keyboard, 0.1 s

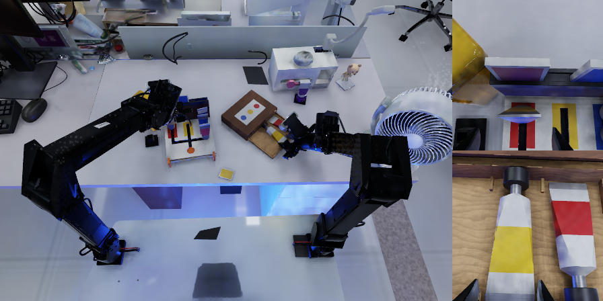R 217 808 483, -50 72 47, 69 0 72, 42. L -188 698 514, -11 78 61, 98 0 18, 50. Camera 832, 1 88 48, 100 -1 0

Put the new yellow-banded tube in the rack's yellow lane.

R> a2 f2 w1 x1
